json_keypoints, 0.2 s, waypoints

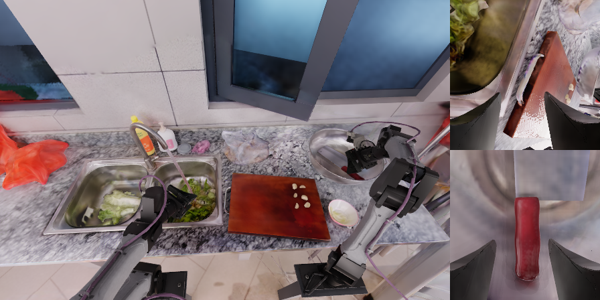R 394 -554 88, 39 16 -91, 34 -94 -2, 59. L 267 190 109, 75 -36 -55, 34 -50 80, 49. Camera -88 65 802, 66 -3 -75, -5 -100 -1
{"right": {"points": [348.0, -572.8, 197.1, 380.8, -516.8, 88.7, 407.9, -590.8, 87.3]}, "left": {"points": [176.0, 233.6, 174.3, 278.3, 173.3, 136.0, 254.8, 207.4, 81.1]}}

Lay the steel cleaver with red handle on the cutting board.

{"right": {"points": [355.6, -574.5, 182.2, 388.1, -519.4, 73.3, 415.2, -593.1, 72.4]}, "left": {"points": [175.4, 232.7, 174.1, 278.0, 172.1, 136.4, 254.3, 206.8, 80.7]}}
